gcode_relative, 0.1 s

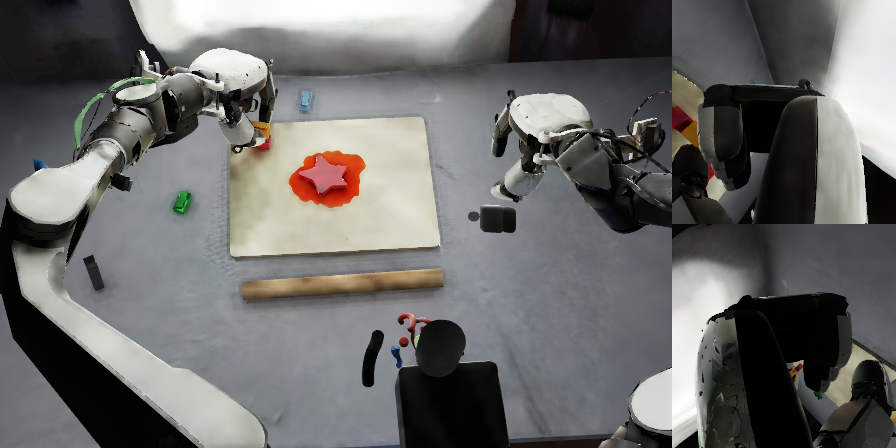R 434 -172 90, 9 74 -67, -99 14 1, 44, tips 43 107 70, 44 38 76, 27 74 5, 42 71 -8, 54 69 -23. L 545 160 50, -17 -29 -94, 94 -33 -7, 14, tips 4 -86 78, 2 -44 79, 20 -69 19, 39 -66 14, 58 -65 9. Camera -102 93 1013, 45 -3 -89, -7 -100 0

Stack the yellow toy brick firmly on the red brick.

T1 G91 G1 X0.0 Y0.0 Z0.0 A0.0 B0.0 C0.0 S48.6
T2 G91 G1 X-0.5 Y0.0 Z-1.4 A0.0 B0.0 C0.0 S0.0
